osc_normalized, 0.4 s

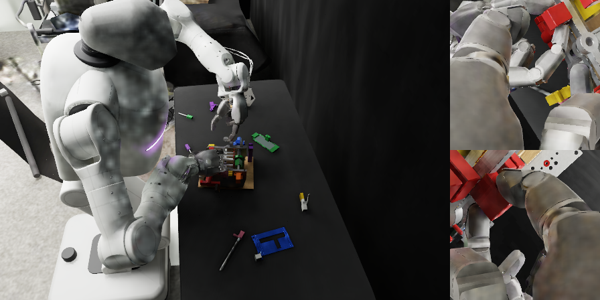R 302 18 130, 11 71 -70, -98 21 5, 16, tips -43 -82 195, -42 -106 196, -24 -78 97, -5 -82 91, 16 -87 80. L 345 74 192, -66 -20 -72, 73 -42 -55, 47, tips -50 67 199, -48 123 199, -25 77 99, -5 79 94, 14 83 85. Camera 259 -829 1058, 8 68 -73, 99 -12 0

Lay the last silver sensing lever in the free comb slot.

[0.007, 0.001, -0.026, 0.002, -0.005, 0.001, 1.00, 0.000, 0.000, 0.000, 0.000, 0.000, 0.000, 0.000, 0.000, 0.000, 0.000, 0.000, 0.000, 0.000, 0.000, 0.000, 0.000, 0.000, 0.000, 0.000, 0.000, 0.000, -0.05, 0.000, 0.000, 0.000, 0.000, 0.000, 0.000, 0.000, 0.000, 0.000, 0.000, 0.000, 0.000, 0.000, 0.000, 0.000]
